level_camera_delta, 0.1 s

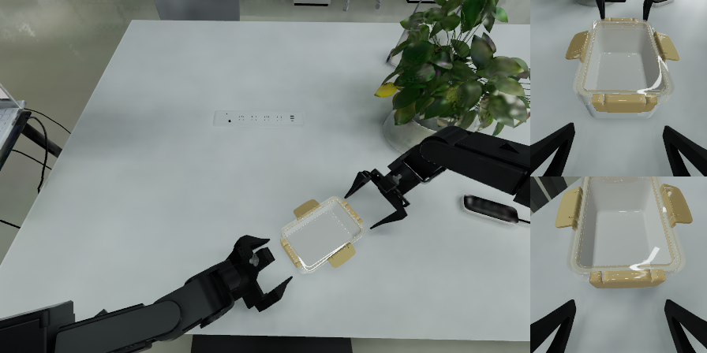R 233 534 207, -66 64 -40, -51 1 86, 87. L 24 528 89, 74 50 45, 51 1 -86, 86. Base. Camera 593, 0 87 49, 100 0 0

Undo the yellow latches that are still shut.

R497500501500499501501 L503501498500499500502 B500500500
